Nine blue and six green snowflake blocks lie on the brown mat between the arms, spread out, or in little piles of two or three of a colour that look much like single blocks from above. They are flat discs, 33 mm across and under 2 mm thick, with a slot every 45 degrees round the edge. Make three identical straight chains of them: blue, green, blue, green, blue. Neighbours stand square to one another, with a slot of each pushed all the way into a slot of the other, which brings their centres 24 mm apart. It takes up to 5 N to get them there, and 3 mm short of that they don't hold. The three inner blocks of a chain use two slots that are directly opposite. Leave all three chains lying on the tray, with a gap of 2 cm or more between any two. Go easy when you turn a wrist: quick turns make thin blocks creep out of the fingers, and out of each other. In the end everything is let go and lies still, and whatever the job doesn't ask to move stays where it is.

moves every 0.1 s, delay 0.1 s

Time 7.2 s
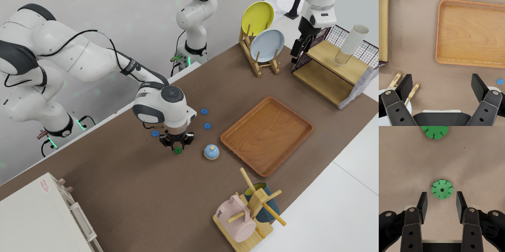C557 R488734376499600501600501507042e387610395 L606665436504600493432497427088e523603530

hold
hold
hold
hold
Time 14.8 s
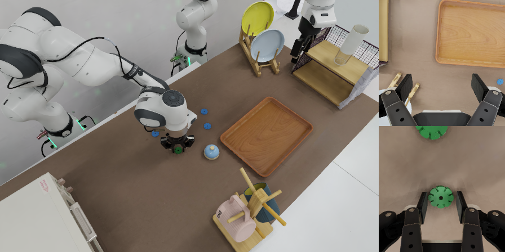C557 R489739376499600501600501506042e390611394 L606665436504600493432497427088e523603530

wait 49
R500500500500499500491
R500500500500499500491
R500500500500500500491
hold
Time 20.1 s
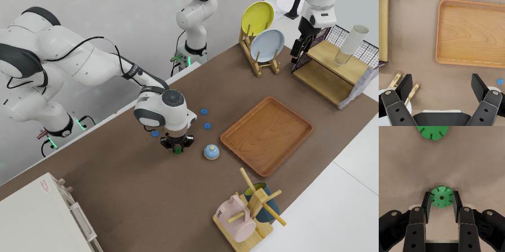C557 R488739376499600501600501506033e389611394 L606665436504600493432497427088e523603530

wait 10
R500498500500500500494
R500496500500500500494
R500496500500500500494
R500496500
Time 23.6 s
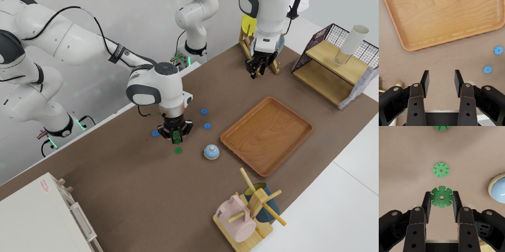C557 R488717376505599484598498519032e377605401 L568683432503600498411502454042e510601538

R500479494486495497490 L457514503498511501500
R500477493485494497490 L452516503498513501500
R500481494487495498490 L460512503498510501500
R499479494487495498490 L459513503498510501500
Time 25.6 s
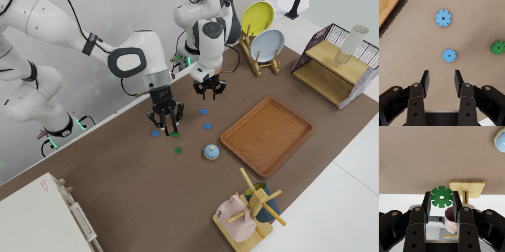C557 R485688366521578441589510545032e358600411 L521717430502600500400502505042e506601537

R497463485483491498490 L492542499500508502500
R498467486485492498490 L495534499500506501500
R497462483483491498490 L497531500500504500500
R496458480481490499490 L498528499500503499500
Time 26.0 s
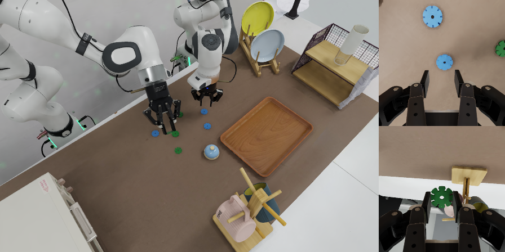C557 R484680363525570433586516549032e353600413 L519728430499600501401499511042e508602531

R497465483485491499490 L499519499499503499500
R497463482484490499490 L500515500
R498459481483489499490 L500511500
R500464484485490499490 L501508500
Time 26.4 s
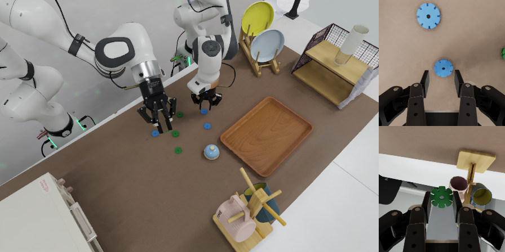C557 R482671358529560425582524552032e348600416 L519733430498600501401498512042e510602527

R499461482485489499490 L501506500
R500458481484488499490 L501504500
R500462483486489499490 L501503501
R499460482485489499490 L501503501
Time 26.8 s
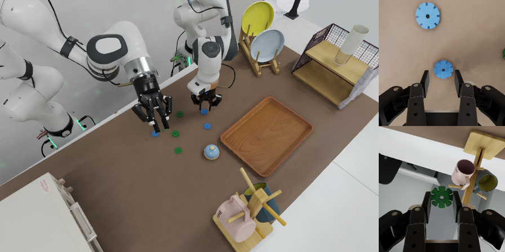C557 R480661352535549420578532554032e344601418 L519734430499600500401498512042e511603526

R499457482484489500490 L500503501
R500460484485489500490 L500502501
R500457482485489500490
R500455481485488500490
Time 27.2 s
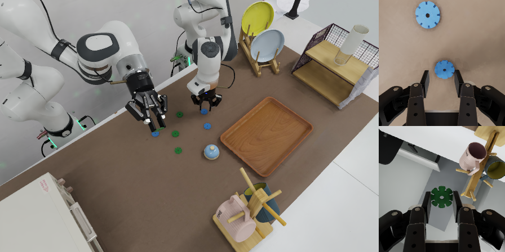C557 R479650347540538417573541554032e339602420 L519735430500600500401500514042e511603526

R500457482486489500490
R500455482485489500490
R501452482485489500490
R503454483486489500490
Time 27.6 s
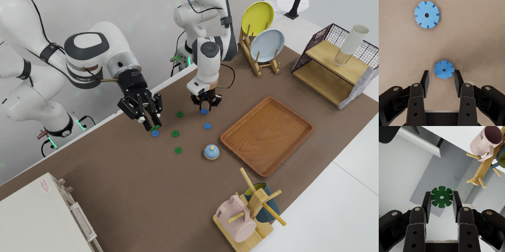C557 R478639341546528416569549554032e336602422 L519735430500600500401500514042e511603526

R504450482486489500490
R506447482486489500490
R507449484487490500490
R508448486487490500490
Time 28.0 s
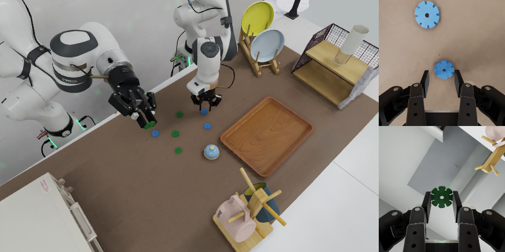C557 R476627336552517417564556552032e334603422 L519735430500600500401500514042e511603526

R509447488487490500490
R509449489487490500490
R510447492488490500490
R511447494488490501490
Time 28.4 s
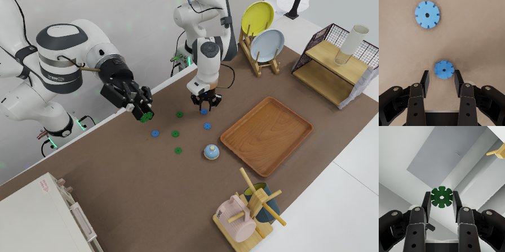C557 R477614333558508419561562549032e334603422 L519735430500600500401500514042e511603526

R512450495489490501490
R515450499489490501490
R517452501490490500490
R518456502491491500490
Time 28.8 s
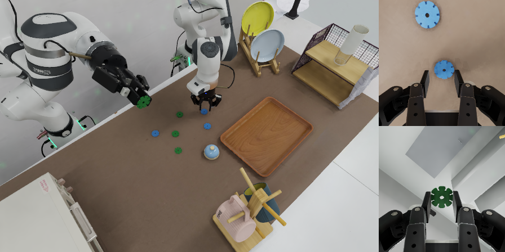C557 R478600333563500423558567547032e333603422 L519735430500600500401500514042e511603526

R517468500493493501490
R518475499495494502490
R519479499497496502490
R520481499499496502490
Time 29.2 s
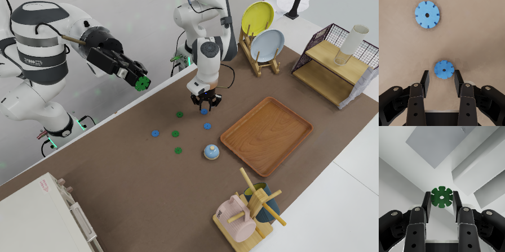C557 R479590335566494426556570545032e333603421 L519735430500600500401500514042e511603526

R521483498500497501490
R521486498501497501490
R520490497501497501490
R519492496501497501490
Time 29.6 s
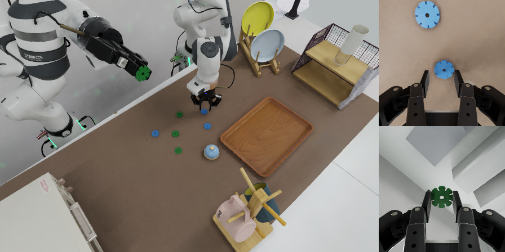C557 R480585337567494426555571544032e334603421 L519735430500600500401500514042e511603526

R519492496501497500490
R518491496501497500490
R519490496501497500490
R518492495
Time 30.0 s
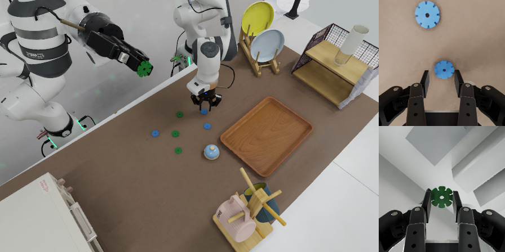C557 R481583338567493426555571544032e334603421 L519735430500600500401500514042e511603526

R517494494
R517497494
R516498494
R516498494
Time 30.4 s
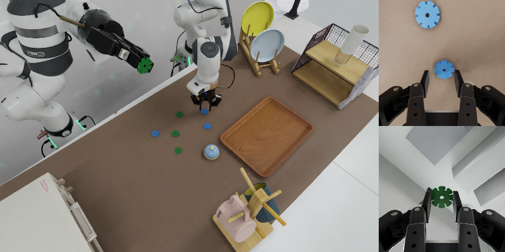C557 R481581338567493426555571544032e335602421 L519735430500600500401500514042e511603526

R516498494
R515499494
R511500494
R506500495
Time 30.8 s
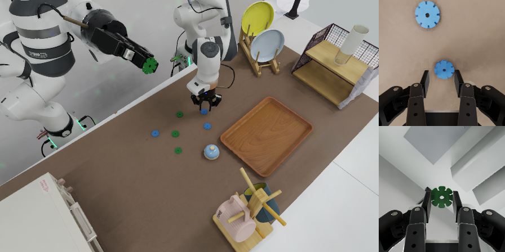C557 R484581337568494427555570545032e337602419 L519735430500600500401500514042e511603526

R501499498
R497499500
R496499502
R496500502
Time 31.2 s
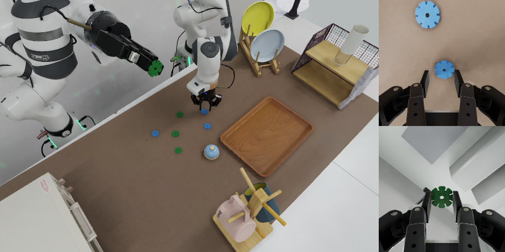C557 R486581336569494428554570546032e339601418 L519735430500600500401500514042e511603526

R496500502
R496500502
R496500502
R496500502
R496500502
R496500502
R496501502
R496502502
R497503501
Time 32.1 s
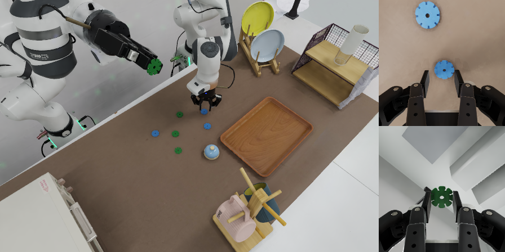C557 R486580336569494428554570546032e339601418 L519735430500600500401500514042e511603526

R498504501
R499503501
R499502501
hold
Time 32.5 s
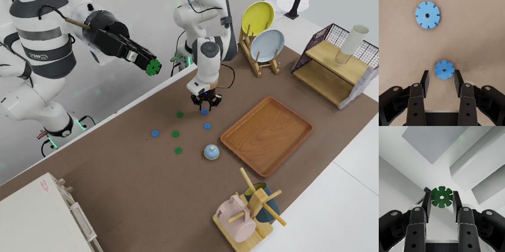C557 R485581336569494428554570546032e338602418 L519735430500600500401500514042e511603526

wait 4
L499501500
hold
L499502499
L499503499
L499503499
L499504499
L499505499
L499506499
L498506499
L498507498
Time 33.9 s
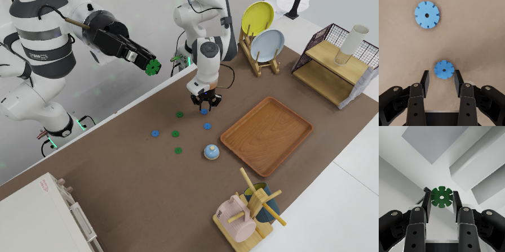C557 R485581337569494428554570546032e338602419 L519735430500600500401500514042e511603526

L498507498
L498507497
L498507497
L498507497
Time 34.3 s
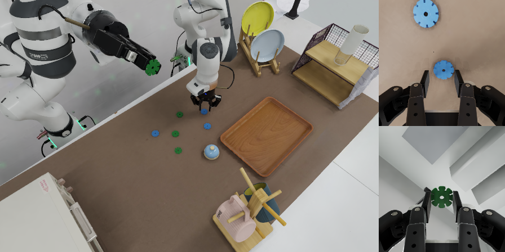C557 R485581336569494428554570546032e338602418 L519736430500600501401500514042e511603526

L498507496
L498507496
L498507496
L498507496
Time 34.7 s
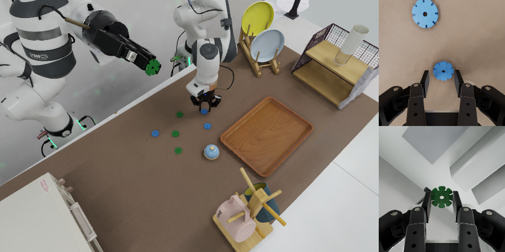C557 R485581336569494428554570546032e338602418 L518737430500600501401500514042e511603525

L498507496
L498506496
L498506496
L498506497
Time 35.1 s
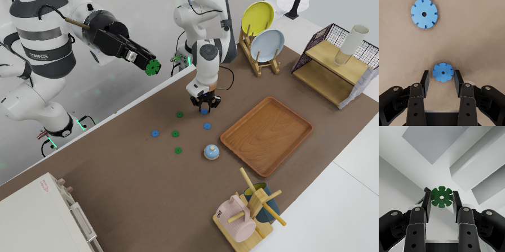C557 R485581336569494428554570546032e338602418 L518738430500600501401500514042e511603524

L498507497
L498507497
L498507497
L499507497
L499506497
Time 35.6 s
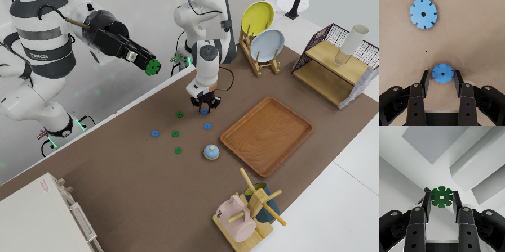C557 R485581336569494428554570546032e338602418 L518739430500600501401500514042e512603524

L499505497
L499505497
L499504497
L499504498
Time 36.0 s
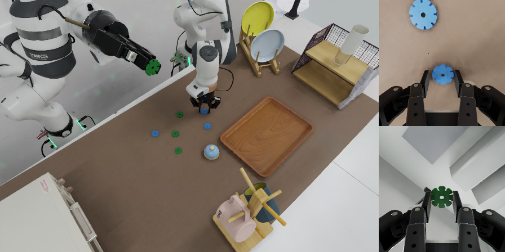C557 R485581336569494428554570546032e338602418 L518739430500600500401500514042e512603523

L499503499
L499502499
L499502500
L499502500
L499502500
L499502500
L499502500
L499502500
L499502500
L499502500
L499502500
L499499501
L499496501
L499496501
L499496501
L500496501
L500496501
L500496502
L500496502
L501496502
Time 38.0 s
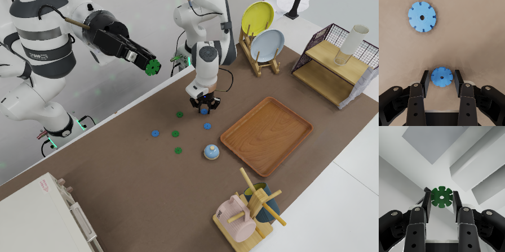C557 R485581336569494428554570546032e338602418 L518740429500600500401500514042e512604523

L501496502
L501496502
L501496502
L501496501
L501496501
L501496501
L501496501
L500497501
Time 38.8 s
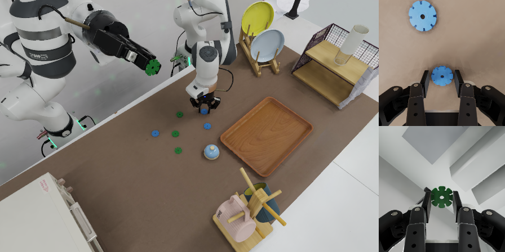C557 R485581336569494428554570546032e338602418 L518739429500600500401500514042e512603523

hold
hold
hold
L500502501
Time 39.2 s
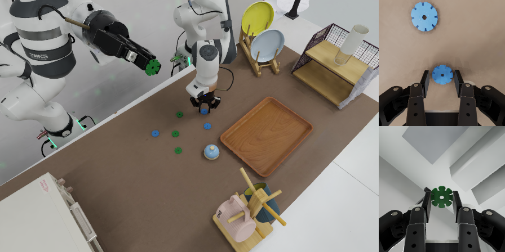C557 R485581336569494428554570546032e338602418 L518738429500600500401500513042e512603524

L500502501
L500502501
L500502501
hold
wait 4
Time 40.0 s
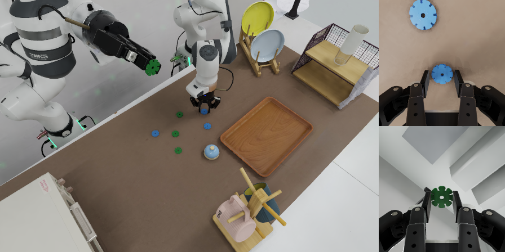C557 R485581337569494428554570546032e338602418 L518738430500600500401500514042e512603524

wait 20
L500501500501500500491
L500501500501500500491
L500501500501500500492
hold
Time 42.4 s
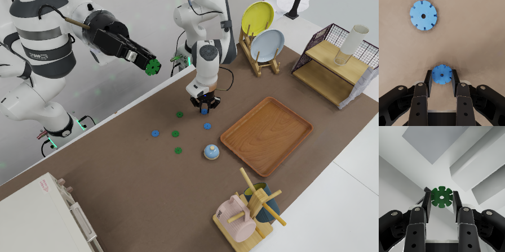C557 R485581337569494428554570546032e338602418 L518738429500600500401500514033e512603524

hold
hold
hold
hold
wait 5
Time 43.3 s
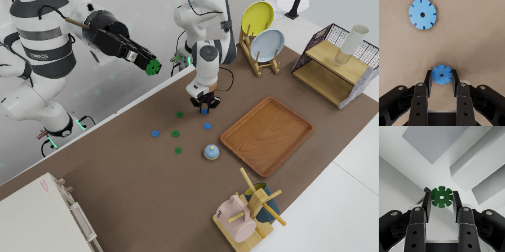C557 R485581336569494428554570546032e338602418 L518739430500600501401500514033e512603523

hold
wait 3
L500499499499500499509
L500499499499500499509
L501499499499500499508
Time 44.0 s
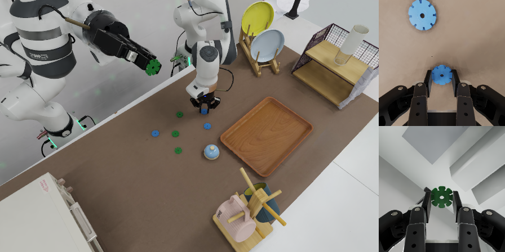C557 R485581336569494428554570546032e338602418 L518739430499600501401499514038e512603523

hold
hold
hold
hold
hold
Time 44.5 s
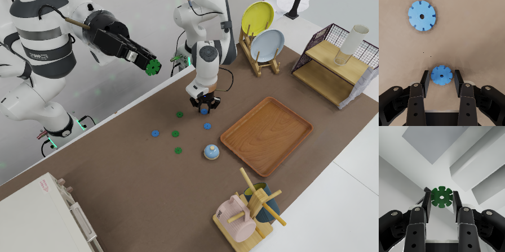C557 R485581336569494428554570546032e338602418 L518739429500600501401500514042e512603523

hold
hold
hold
hold
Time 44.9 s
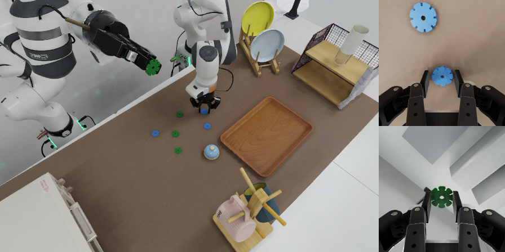C557 R485581336569494428554570546032e338602418 L518739429500600500401500514042e512603523

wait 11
L500498501
L500498501
L500498501
L500498501
L500498501
hold
hold
hold
hold
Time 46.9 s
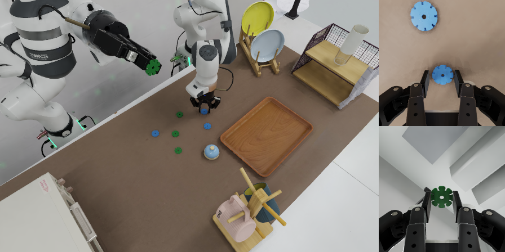C557 R485581336569494428554570546032e338602418 L518738429501600500401501514042e512603524

hold
hold
hold
hold
hold
hold
hold
hold
hold
hold
hold
hold
hold
hold
hold
hold
hold
hold
hold
hold
hold
hold
hold
hold
hold
hold
L499501499
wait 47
L500499501
hold
hold
hold
hold
hold
hold
hold
hold
hold
hold
L500499501500500500491
L500499501500500500491
L501499501500500500492
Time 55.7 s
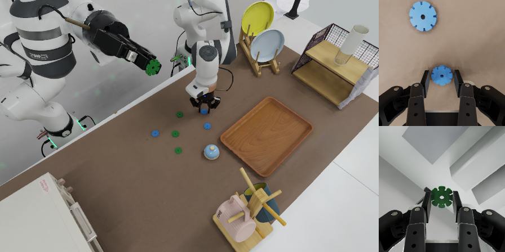C557 R485581336569494428554570546032e338602418 L518739429500600500401500513037e512603523

hold
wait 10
L500500501501500500509
L500500500500500500509
L500500500500500500508
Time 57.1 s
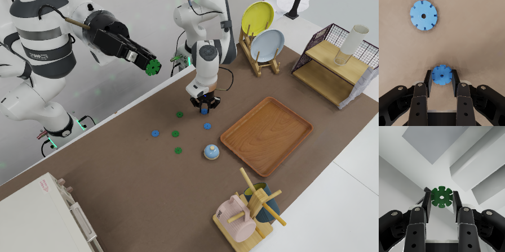C557 R485581336569494428554570546032e338602418 L518738429500600500401500513038e512603524

hold
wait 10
L500500500500500500491
L500500500500500500491
L500500500500500500492
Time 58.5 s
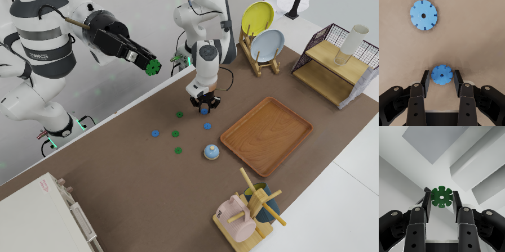C557 R485581336569494428554570546032e338602418 L518738429500600500401500513037e512603524

hold
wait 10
L500498500500500500494
L500496500500500500494
L500496500500500500494
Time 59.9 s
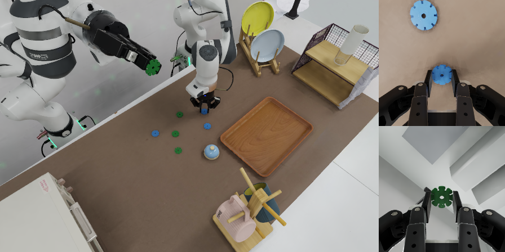C557 R485581336569494428554570546032e338602418 L518738429500600500401500513032e512603524

L500497500500501500495
L500498500501501500495
L500499501501500500495
hold
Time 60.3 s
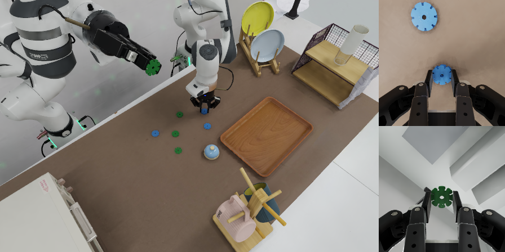C557 R485581336569494428554570546032e338602418 L518738429500600500401500514032e511603524

hold
hold
L500493499500500500469
L500487499
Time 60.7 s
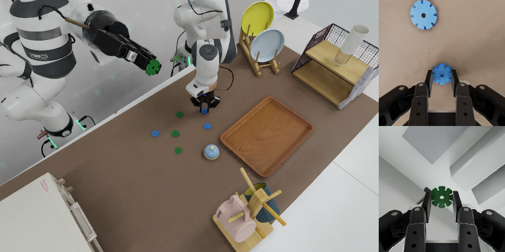C557 R485581336569494428554570546032e338602418 L518738430500600500401500514032e511603525

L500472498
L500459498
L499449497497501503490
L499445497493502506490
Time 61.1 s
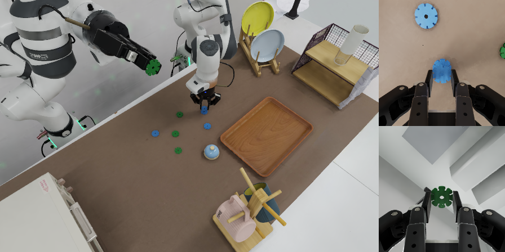C557 R485581336569494428554570546032e338602418 L518731430499600501401499513028e509602529

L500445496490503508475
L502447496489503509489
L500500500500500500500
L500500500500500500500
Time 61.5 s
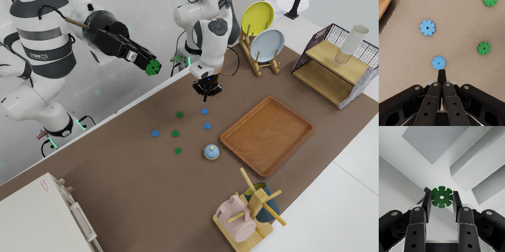C557 R485581336569494428554570546032e338602418 L518714428491599492402493516001e505601539

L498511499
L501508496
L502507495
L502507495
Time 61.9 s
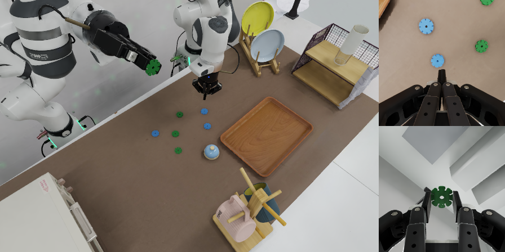C557 R485581336569494428554570546032e338602418 L517714429491599493402492516001e504601541

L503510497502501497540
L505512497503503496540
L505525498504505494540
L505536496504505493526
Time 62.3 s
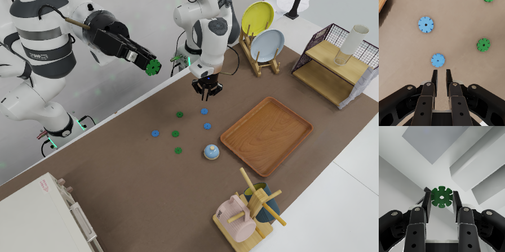C557 R485581336569494428554570546032e338602418 L518716430492600494402493518022e505601539

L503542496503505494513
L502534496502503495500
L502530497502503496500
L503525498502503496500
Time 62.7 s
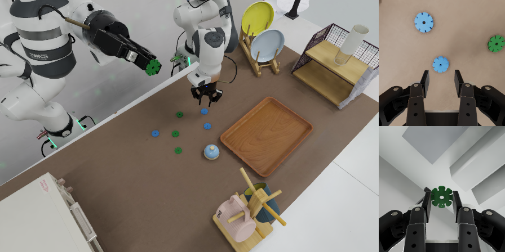C557 R485581336569494428554570546032e338602418 L518727429495600498403496522042e508601532

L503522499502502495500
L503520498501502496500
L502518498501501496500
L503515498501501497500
